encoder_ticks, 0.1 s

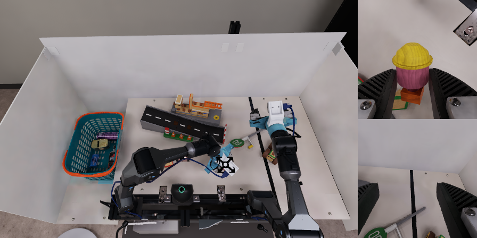R joints -3 50 -53 -13 35 1, 309 -324 307, 89 -15 -44, -6 -98 20, 76. L joints -67 112 -89 -9 51 79, 162 -158 80, 3 -37 -93, -63 71 -31, 39. Camera -196 35 1006, 56 2 -83, 0 -100 -2
2020,2612,1442,1903,2446,2063,76,1282,3326,1035,1943,2631,2950,39

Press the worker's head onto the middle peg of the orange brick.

2022,2638,1470,1833,2356,2067,77,1295,3243,1111,1986,2598,2949,0
